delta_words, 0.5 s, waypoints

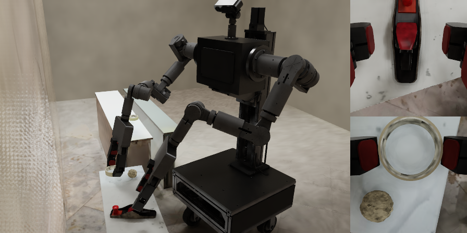R -327 837 1445, -24 96 -12, -43 0 90, 65. L -155 782 1123, -50 87 1, 6 2 100, 106. Base. Camera 1357, 0 34 94, 100 0 0

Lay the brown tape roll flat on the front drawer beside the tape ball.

R left 2 down 4 away 1 tipaway 1 open 29 L right 0 B500500500
